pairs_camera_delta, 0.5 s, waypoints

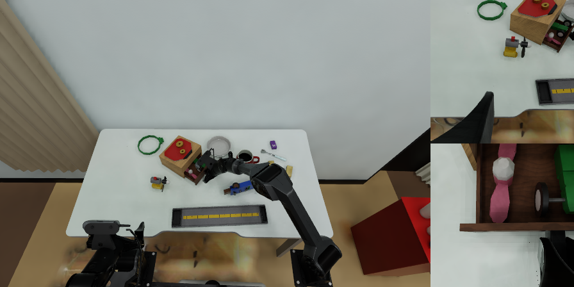R -37 142 1139, -41 26 87, 56 -68 47, 12. L -276 253 704, 2 -29 96, 100 0 -2, 100. Camera 1065, -1 -57 -82

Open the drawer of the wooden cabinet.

R: position x=+43 y=+24 z=-15 rotation rx=+0.0 ry=+0.6 rz=-0.4 grip=-12
